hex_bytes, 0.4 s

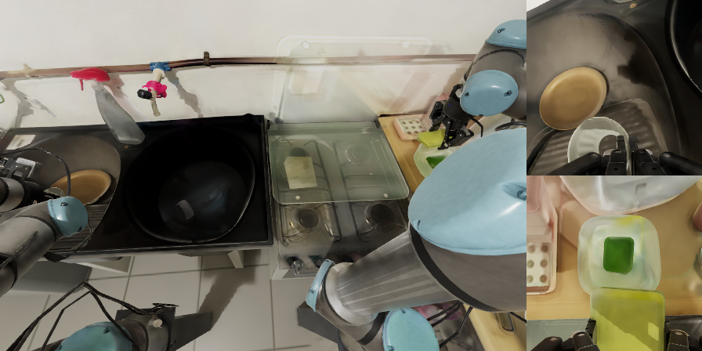R 559 514 443, 20 98 -2, 8 -4 -100, 60. L -592 624 270, -17 93 34, 95 24 -18, 6. Camera 745, 3 86 51, 100 -3 0

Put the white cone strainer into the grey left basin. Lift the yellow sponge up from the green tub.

26888170882B5FF80AC4F98B5C4BF07F0776815FF7
